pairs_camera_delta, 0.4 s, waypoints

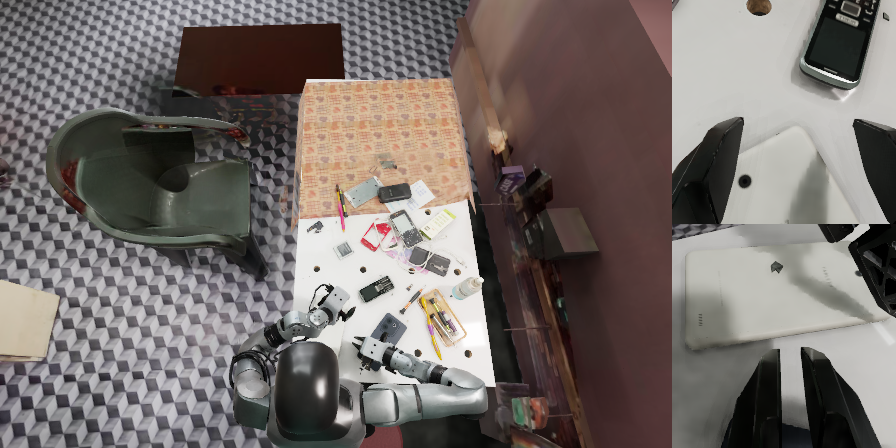R 60 343 1015, -75 -15 64, 42 -86 29, 10. L 29 238 1072, 54 -19 82, 73 59 -34, 63. Camera 1122, 1 -39 -92

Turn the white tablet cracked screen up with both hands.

R: position x=-6 y=-2 z=+2 rotation rx=-1.8 ry=+0.0 rz=+0.3 grip=-1 | L: position x=-21 y=-1 z=-14 rotation rx=+0.6 ry=+1.1 rz=-6.4 grip=+1
